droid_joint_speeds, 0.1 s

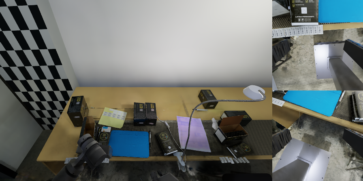R joints 74 -105 -112 -103 -34 60 15, 275 -86 144, 58 22 -79, 37 -93 0, 96. L joints 79 106 -58 -95 20 111 -40, 379 202 146, 18 -1 -98, -7 -100 0, 96. Torso joints 204. Base. Camera 59 0 953, 75 -1 -66, 0 -100 1

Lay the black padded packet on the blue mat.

[0.00, 0.00, 0.00, 0.00, 0.00, 0.00, 0.00, 0.00, 0.00, 0.00, 0.00, 0.00, 0.00, 0.00, 0.00, 0.00, 0.000, 0.048, -0.002, 0.00]
